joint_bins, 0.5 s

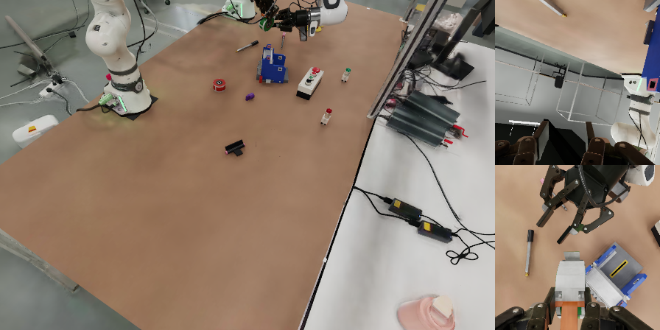R joints 29 8 22 -113 18 135 -31, 371 9 287, -3 37 -93, 94 -30 -15, 35. L joints -44 45 27 -90 -66 59 -47, 357 128 216, -87 -47 -17, 50 -83 -25, 44. Camera 859 -1163 863, -24 55 -80, 88 47 6

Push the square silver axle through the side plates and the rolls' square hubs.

143 160 110 181 91 87 211 0 123 103 127 96 145 160 207 127
